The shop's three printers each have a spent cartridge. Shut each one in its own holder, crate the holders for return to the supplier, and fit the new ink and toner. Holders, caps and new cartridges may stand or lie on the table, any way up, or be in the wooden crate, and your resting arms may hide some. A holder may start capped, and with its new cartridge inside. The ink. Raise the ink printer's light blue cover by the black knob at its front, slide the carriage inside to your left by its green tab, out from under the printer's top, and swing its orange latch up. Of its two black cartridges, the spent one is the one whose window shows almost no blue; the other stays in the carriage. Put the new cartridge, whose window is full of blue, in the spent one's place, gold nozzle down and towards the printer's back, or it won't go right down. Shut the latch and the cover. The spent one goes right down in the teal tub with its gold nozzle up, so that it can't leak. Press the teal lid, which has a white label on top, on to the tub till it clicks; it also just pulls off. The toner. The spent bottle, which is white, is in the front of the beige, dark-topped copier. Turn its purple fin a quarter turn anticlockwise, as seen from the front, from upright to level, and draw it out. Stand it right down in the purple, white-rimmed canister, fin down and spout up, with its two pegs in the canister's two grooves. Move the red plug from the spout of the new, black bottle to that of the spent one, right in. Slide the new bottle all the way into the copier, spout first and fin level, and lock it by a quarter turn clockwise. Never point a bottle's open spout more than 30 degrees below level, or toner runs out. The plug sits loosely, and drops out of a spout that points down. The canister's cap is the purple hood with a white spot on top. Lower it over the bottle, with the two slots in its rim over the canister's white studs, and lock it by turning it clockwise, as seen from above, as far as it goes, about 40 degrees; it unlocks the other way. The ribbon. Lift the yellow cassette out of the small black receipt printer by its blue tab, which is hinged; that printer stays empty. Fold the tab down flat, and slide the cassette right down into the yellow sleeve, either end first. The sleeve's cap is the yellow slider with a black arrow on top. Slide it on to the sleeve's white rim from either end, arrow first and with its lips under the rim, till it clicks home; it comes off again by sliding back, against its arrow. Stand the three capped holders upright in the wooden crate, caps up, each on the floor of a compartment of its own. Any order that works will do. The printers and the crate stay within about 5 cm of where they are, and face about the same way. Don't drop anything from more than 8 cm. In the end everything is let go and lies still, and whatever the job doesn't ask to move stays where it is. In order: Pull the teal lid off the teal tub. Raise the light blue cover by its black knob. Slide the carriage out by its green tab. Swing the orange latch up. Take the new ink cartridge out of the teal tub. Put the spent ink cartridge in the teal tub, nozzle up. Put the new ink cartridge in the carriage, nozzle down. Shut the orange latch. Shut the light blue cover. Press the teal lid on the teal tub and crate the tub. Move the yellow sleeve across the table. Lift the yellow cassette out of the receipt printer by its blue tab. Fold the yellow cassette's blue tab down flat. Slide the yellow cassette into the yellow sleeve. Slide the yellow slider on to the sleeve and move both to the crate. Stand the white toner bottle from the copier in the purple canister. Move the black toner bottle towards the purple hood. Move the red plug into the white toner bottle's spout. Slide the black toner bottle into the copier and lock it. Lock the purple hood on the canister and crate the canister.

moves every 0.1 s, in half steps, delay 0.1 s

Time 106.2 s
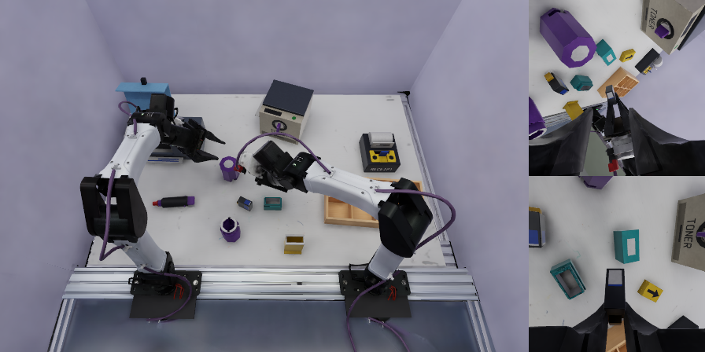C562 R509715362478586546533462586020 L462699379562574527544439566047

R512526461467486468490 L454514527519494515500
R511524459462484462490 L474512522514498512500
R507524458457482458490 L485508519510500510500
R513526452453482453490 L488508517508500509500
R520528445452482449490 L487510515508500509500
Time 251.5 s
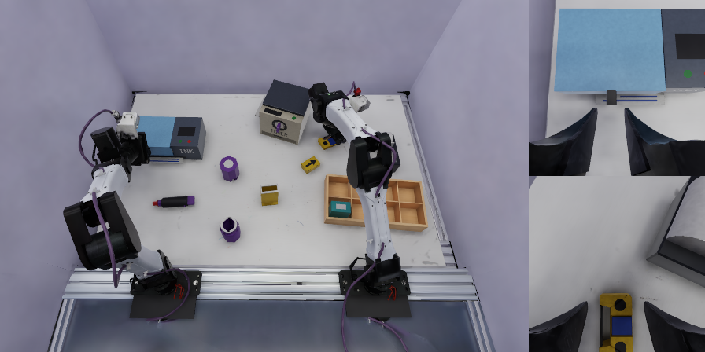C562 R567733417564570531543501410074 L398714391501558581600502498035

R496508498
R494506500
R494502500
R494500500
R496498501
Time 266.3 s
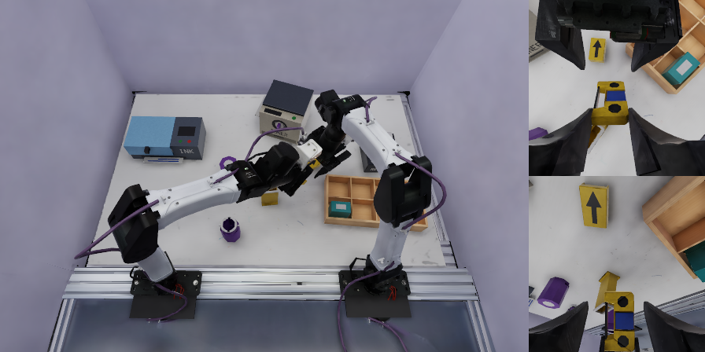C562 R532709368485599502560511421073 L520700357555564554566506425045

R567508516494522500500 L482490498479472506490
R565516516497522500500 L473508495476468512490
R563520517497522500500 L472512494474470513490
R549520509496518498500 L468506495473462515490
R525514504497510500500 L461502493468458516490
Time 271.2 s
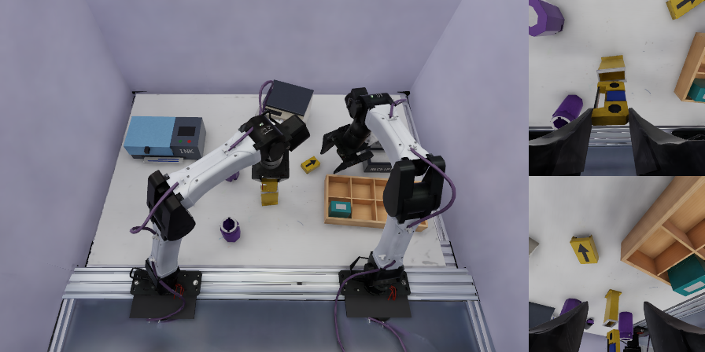C562 R548712373486599502545508411073 L500697354498594534600502500045

L501502518499482499490
L501506513497486500490
L501512507497492503490
L501516501496496504490
L500516500496498504490
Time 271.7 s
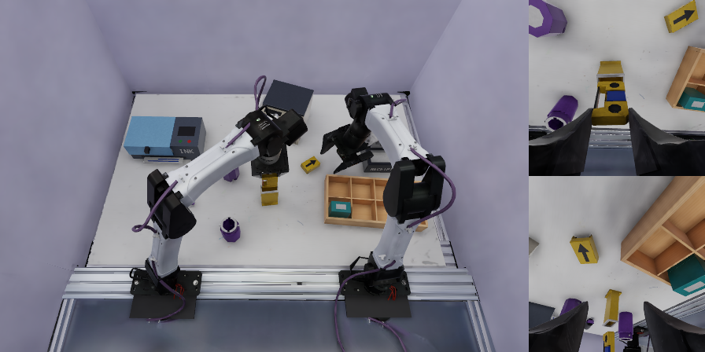C562 R548712373486599502545508411073 L500695357498594535600498508045

L500514500496498504490
L500514500496500504490
L501514501
L501508501
hold
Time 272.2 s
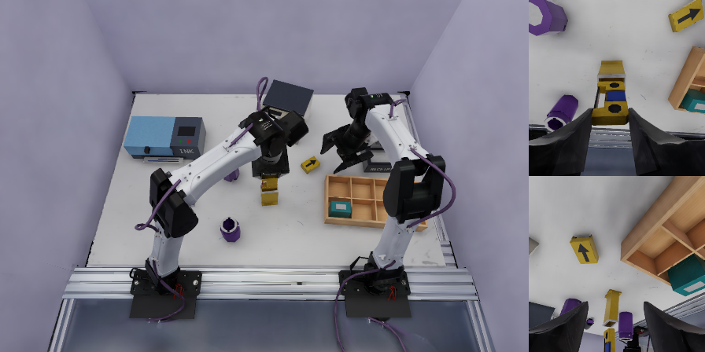C562 R548712373486599502545508411073 L500697357496594533600501509045

L500496500
L500496500
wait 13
L503502497
L504506496
L504508496
L503512497
L501516499
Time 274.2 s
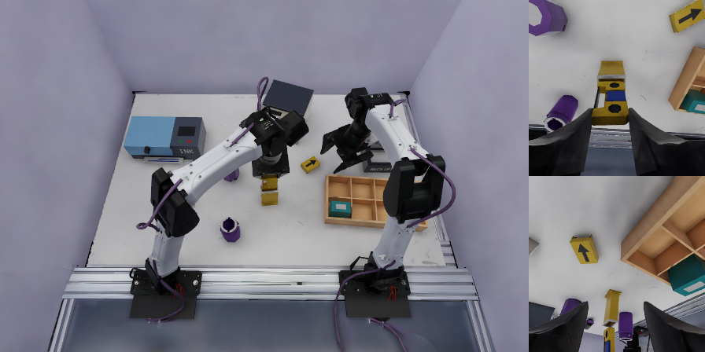C562 R548712373486599502545508411073 L500698357496594533600501509045

L501518499
L501516499
L503514500
L503512497
L504510496
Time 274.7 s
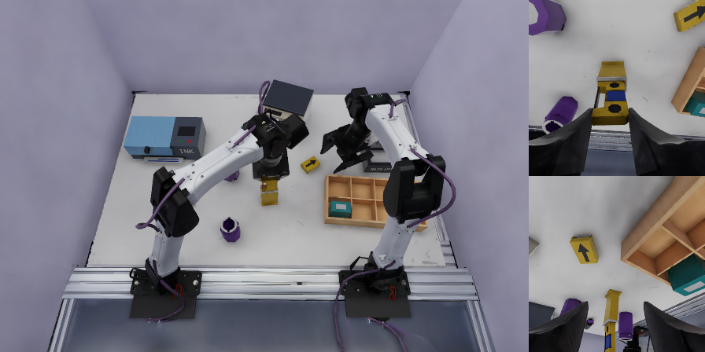C562 R548711373486599502545508411073 L500701357495595532600502509045

L501510499499500499490
L498512504496498498490
L498512507493498498490
L500514506492500497490
L501516507490500498490
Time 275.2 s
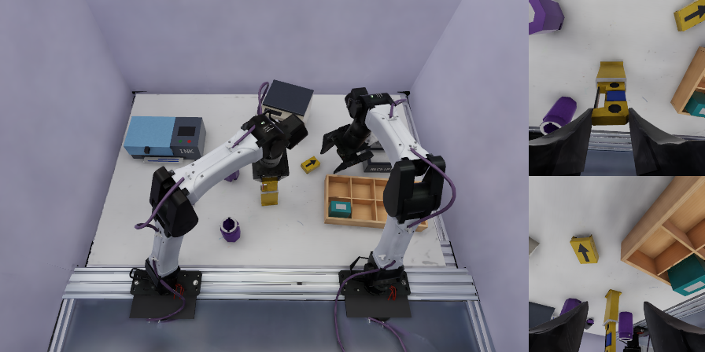C562 R548711373486599502545508411073 L500702357496595531600501510045

L503520506489502500490
L504524504490504501490
L504530504491504503490
L504530502493504504490
L504532502494502503490
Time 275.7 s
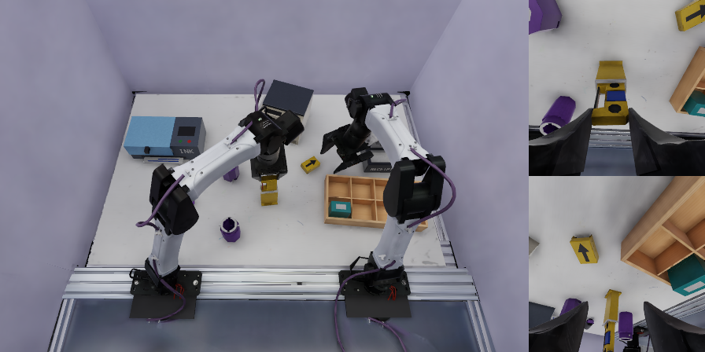C562 R548711373486599502545508411073 L500703358498596527599499510045

L504536502496502504490
L504540502
L504544502496502504490
L504546502496502504490
L504544502
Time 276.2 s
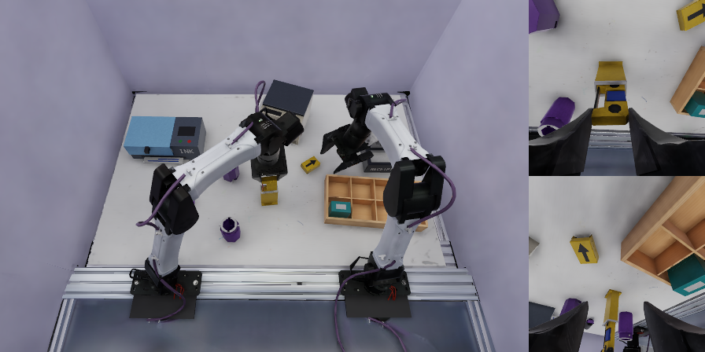C562 R548711373486599502545508411073 L500705358498596526599499510045

L504544502
L503544503
L501542501
L501542501
L503542500
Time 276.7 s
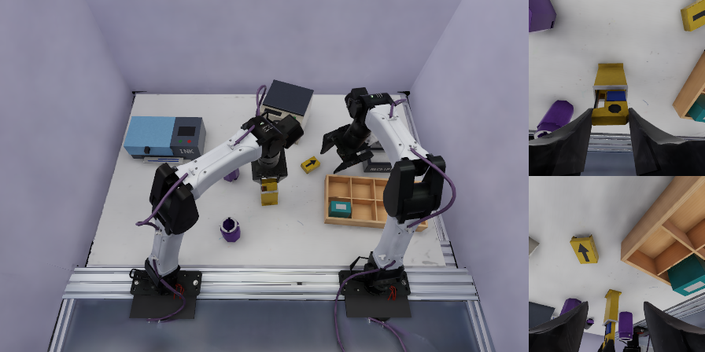C562 R548711373486599502545508411073 L500708358498597526600499510045

L503538500
L503538500
L503538500
L501538501
L501540501
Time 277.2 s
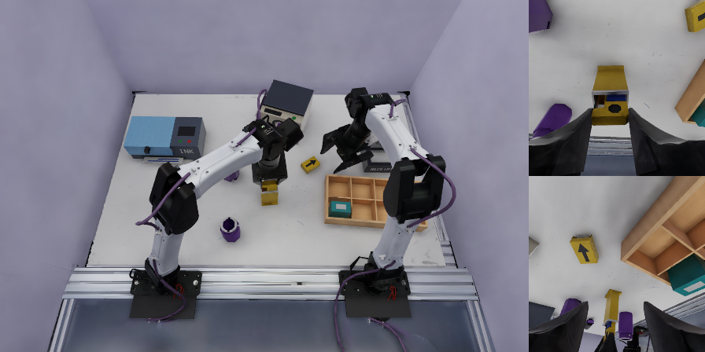C562 R548711373486599502545508411073 L500712358498597526600500510045

L500540500
L500538500
L500532500
L500526500
L500522500
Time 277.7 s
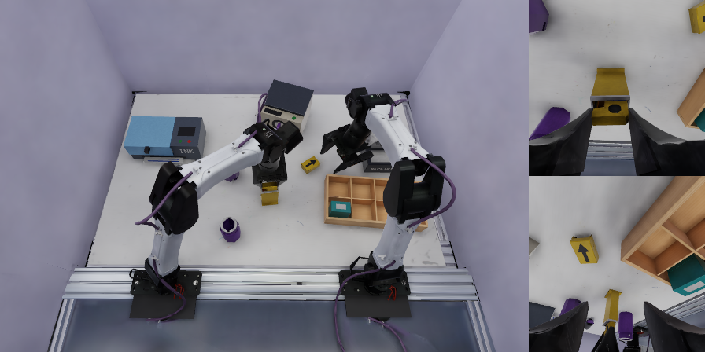C562 R548711373486599502545508411073 L500715359498597526600499510045

L499522499
L499522499
L499522499
L499520499
L499516499
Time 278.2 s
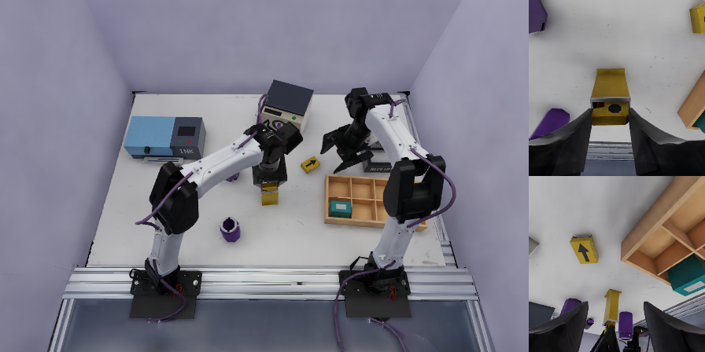C562 R548711373486599502545508411073 L500716359498597526600499510045

L500512497
L500510497
L499506499
hold
hold
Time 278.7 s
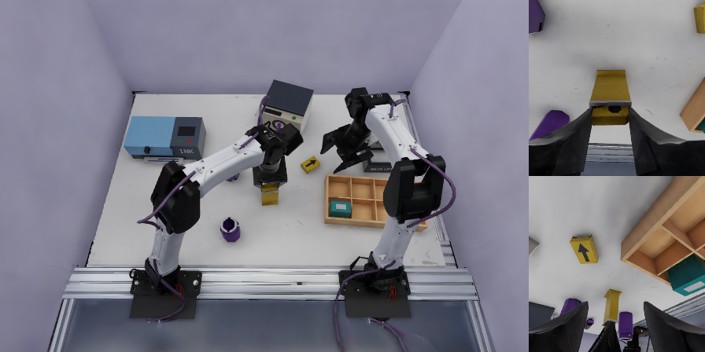C562 R548711373486599502545508411073 L500717359497597525600500509045

hold
hold
L499500499497500500528
L499500499497500500528
L499498499497500500527
hold
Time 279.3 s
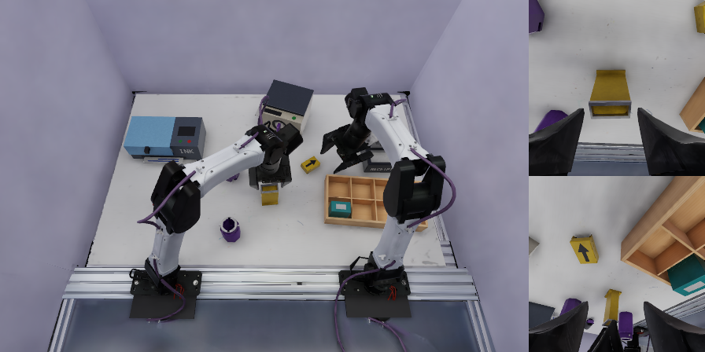C562 R548711373486599502545508411073 L501718359498597524600500509071

hold
hold
hold
L501496501
L503496503
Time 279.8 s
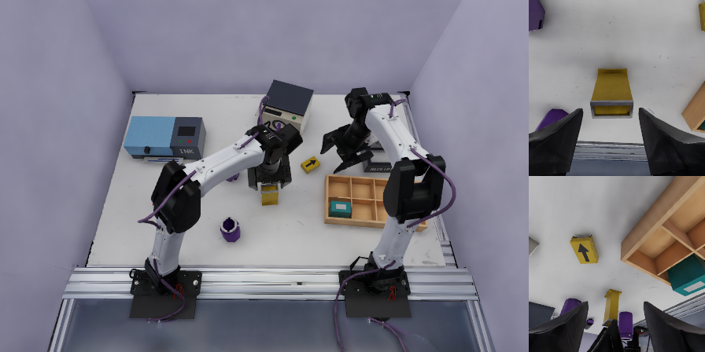C562 R548711373486599502545508411073 L500718358497597523600501509072

L504496504
L504496504
L503496503
L501496501
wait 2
L501486501
L500476503
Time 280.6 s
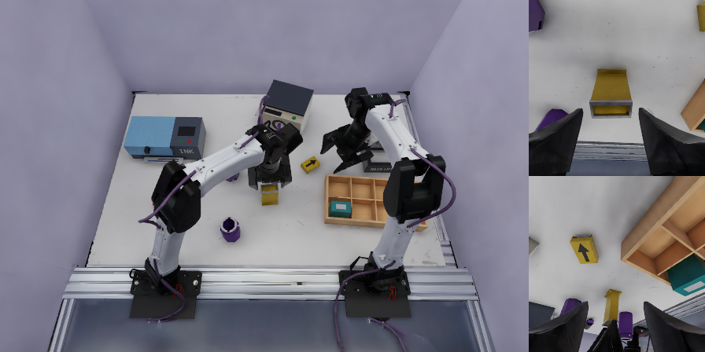C562 R548711373486599502545508411073 L500718358497597523600501509072

L500464503
L497460503
L493476498
L492490494
L490504493497500506500
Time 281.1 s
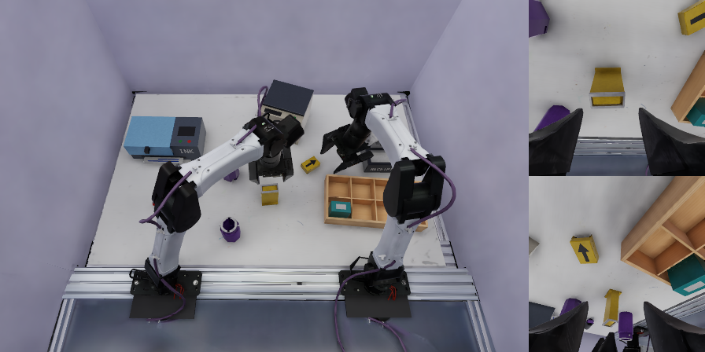C562 R548711373486599502545508411073 L501710360499597525600498509072

L493506493
L496506496
L497506497
L497506497
L497506497
L496506498
L497506500
L497506500
L497504500
L497504500
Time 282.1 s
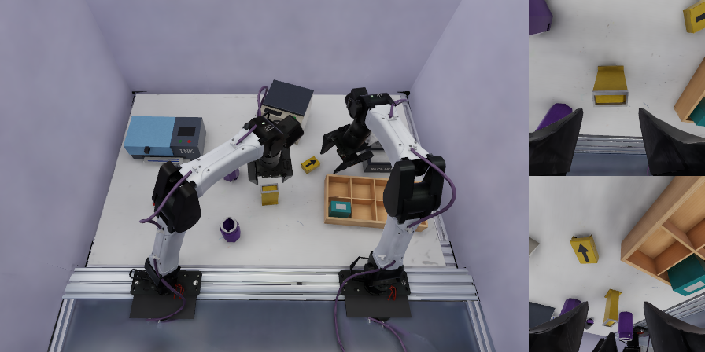C562 R548711373486599502545508411073 L501711359498597524600500509072

L497502500
hold
L497502500
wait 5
R494506503503498492494 L481492507502498496500
R487512504505496485494 L463484516502494493500
R486518508508496476495 L443470527506492486500
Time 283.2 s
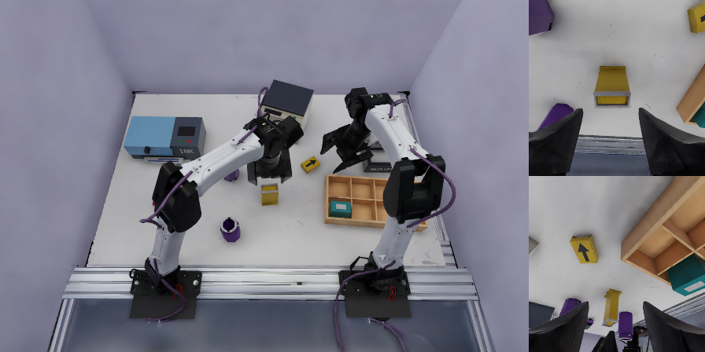C562 R547712372486599502545508411069 L499713359495597523599502510072

R487524515512498469500 L434442540513490476500
R498524521514502471500 L449428537518494472500
R501526527517504468500 L454424535521496469500
R502528528517504465500 L455434534521498472500
R499528531518504464500 L450448531516498474500
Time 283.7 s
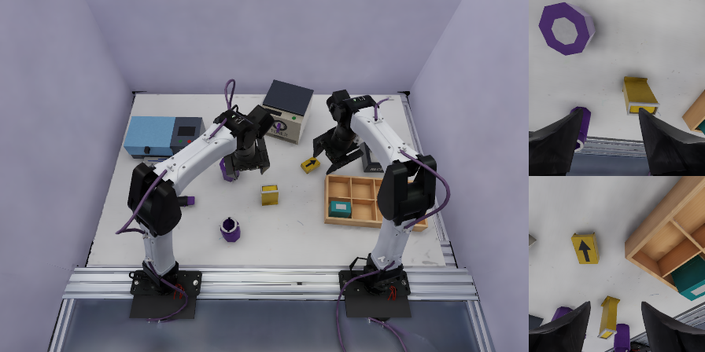C562 R542714373499600507551506414067 L484708364498597525598497520072

R498530532520504462500 L441446534518496475500
R498534535518506461500 L440440535521496472500
R502538537518506461500 L444440531522498474500
R499544540520506457500 L471448525520502478500
R496542545524506453500 L498458518516506482500
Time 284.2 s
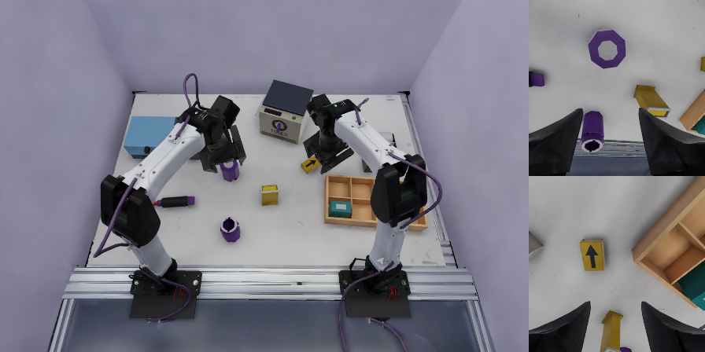C562 R539716374517597516554505416067 L468703369503595531595488528072

R493540548528504448500 L518470513513508485500
R490538551531504446500 L524478508510510488500
R490534556533504444500 L521478508510508488500
R493530559536504444500 L520478509510508490500
R504532557531506454500 L518480508510506490500
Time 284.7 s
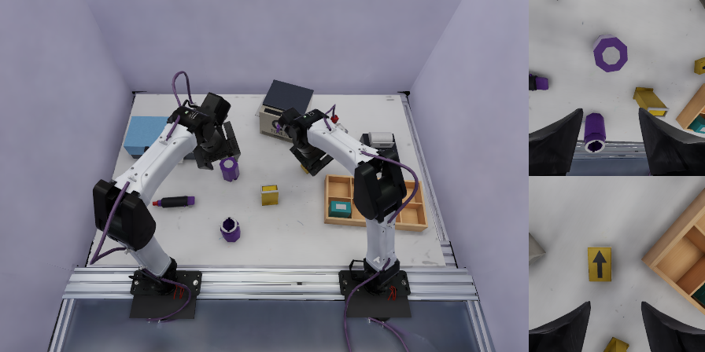C562 R534724378540588527557500418067 L467701370506594533595484527072

R517534547527506464500 L513480505509504492500
R524528543522506474500 L508484503506502495500
R523524539519504479500 L506492500
R522530532515504481500
R522538526511502479500 L501504499
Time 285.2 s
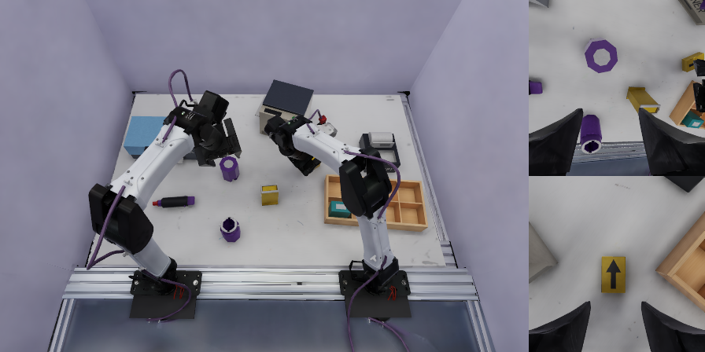C562 R533727382551578536557501418067 L468698371511592537595479524072

R522542523509502480500 L500504500
R523540522508502482500 L499504501
R522534520508502482500 L499504501
R521528519506502483500 L499504501
R519524515505502485500 L499504501
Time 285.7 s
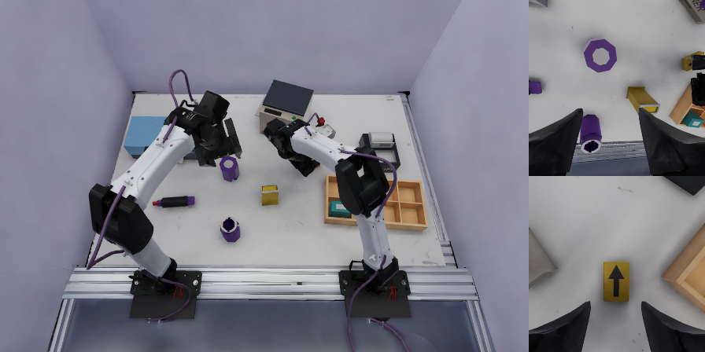C562 R534731384553575538557502418067 L469698371511592537595479524072

R519522515503502486500 L499504501
R519520512503502486500 L499504501
R519520512503502486500 L499504501
R519520512503502486500
R517518512503502489500
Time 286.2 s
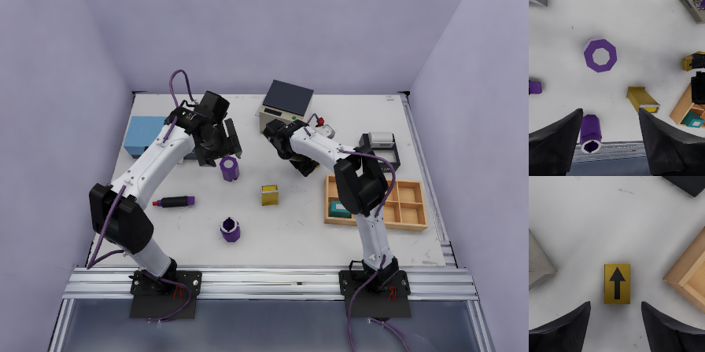C562 R534732385555574539557501418067 L469698371511592537595479524072

R513510507503502492500
R507500504
R504496502
hold
hold
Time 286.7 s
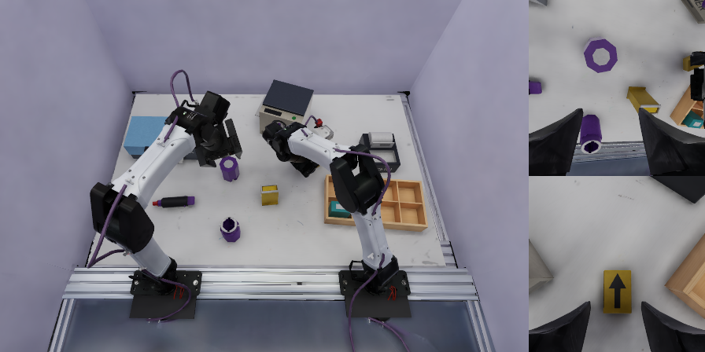C562 R536734386559571540557499418067 L469698371511592536595479524072

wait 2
R503504500
R507508502
R510510505
R514512509499502501500
R514510512
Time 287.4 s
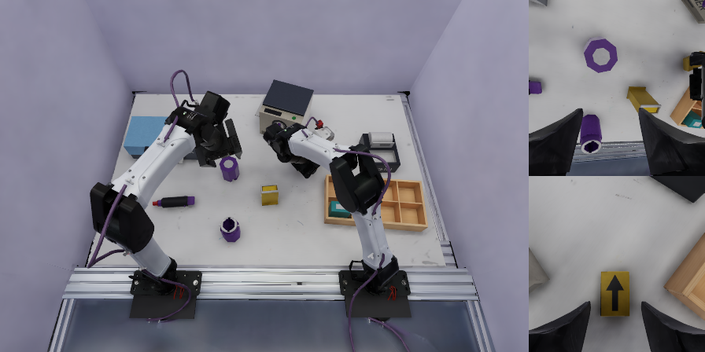C562 R537735386559570539556499417067 L469698371511593536595479524072

R510508510
R508512506499500501500
R507514504
R508518506
R510518507
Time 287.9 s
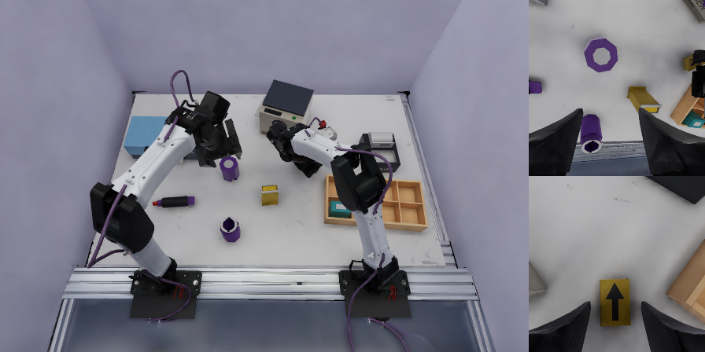C562 R539736387560570539554500416067 L469698371511593536595480524072

R510518507497500500500
R505514506
R503512503
R500508503
R500504503
